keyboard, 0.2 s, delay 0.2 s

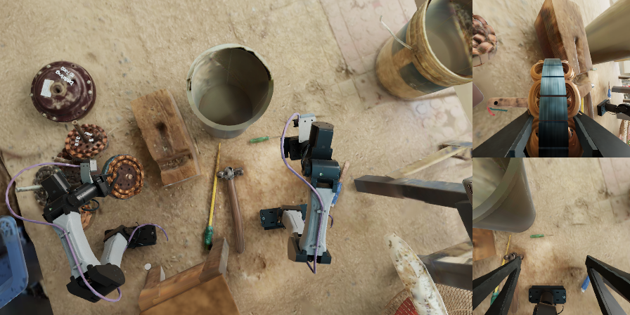R 211 990 111, -8 90 44, 99 2 14, 90. L -428 1120 -9, 49 72 49, 83 -56 1, 32. Camera 1305, 1 100 5, 100 -1 0

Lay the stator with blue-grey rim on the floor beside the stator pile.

L> a3 f16 w2 x32
